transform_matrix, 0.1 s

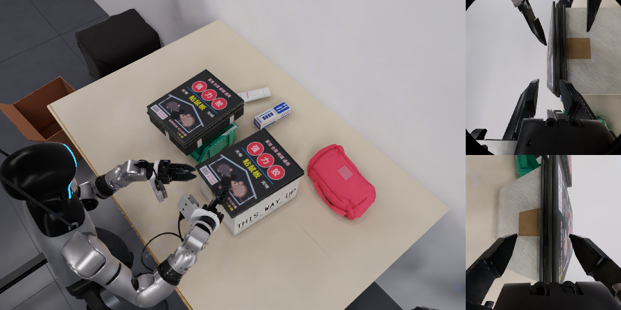R 359 -140 139, 73 54 -42, 51 -1 86, 81. L 337 -38 167, 79 -61 -1, 0 1 -100, 32. Camera 90 -581 1151, 32 45 -84, 82 -58 0
right matrix: -0.462 0.506 0.728 0.359 0.842 -0.008 0.540 -0.140 0.279 0.862 -0.423 0.139; gripper: 0.081
left matrix: -0.607 0.001 0.794 0.337 -0.794 0.012 -0.607 -0.038 -0.010 -1.000 -0.007 0.167; gripper: 0.032

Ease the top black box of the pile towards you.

right matrix: -0.463 0.508 0.726 0.361 0.843 -0.001 0.538 -0.140 0.274 0.861 -0.428 0.123; gripper: 0.082
left matrix: -0.613 0.000 0.790 0.343 -0.790 0.012 -0.613 -0.039 -0.010 -1.000 -0.008 0.166; gripper: 0.033
